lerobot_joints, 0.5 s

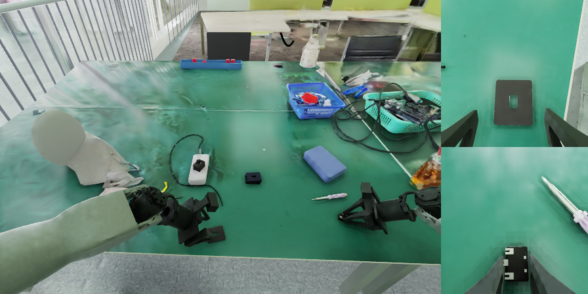R joints -9 -64 23 94 -30 -17 56, 538 -341 16, 26 70 -67, 92 -39 -5, 23. L joints 51 61 -74 -114 41 35 29, 487 94 45, 16 -62 -76, -98 -22 -2, 62. Torso joints -450. Base. Camera 155 61 624, 77 0 -64, -1 -100 0
{"right_j1.pos": -8.8, "right_j2.pos": -64.0, "right_j3.pos": 23.0, "right_j4.pos": 94.2, "right_j5.pos": -30.2, "right_j6.pos": -17.3, "right_j7.pos": 56.3, "right_grip.pos": 26, "left_j1.pos": 50.6, "left_j2.pos": 60.8, "left_j3.pos": -74.3, "left_j4.pos": -114.2, "left_j5.pos": 40.8, "left_j6.pos": 35.0, "left_j7.pos": 29.4, "left_grip.pos": 69, "t1.pos": -450.0, "forward.pos": 0.0, "left.pos": 0.0, "turn_left.pos": 0.0}

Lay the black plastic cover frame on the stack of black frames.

{"right_j1.pos": -8.8, "right_j2.pos": -64.1, "right_j3.pos": 23.0, "right_j4.pos": 94.7, "right_j5.pos": -30.4, "right_j6.pos": -17.6, "right_j7.pos": 56.2, "right_grip.pos": 50, "left_j1.pos": 50.1, "left_j2.pos": 58.3, "left_j3.pos": -75.5, "left_j4.pos": -112.0, "left_j5.pos": 39.7, "left_j6.pos": 33.8, "left_j7.pos": 28.6, "left_grip.pos": 69, "t1.pos": -450.0, "forward.pos": 0.0, "left.pos": 0.0, "turn_left.pos": 0.0}
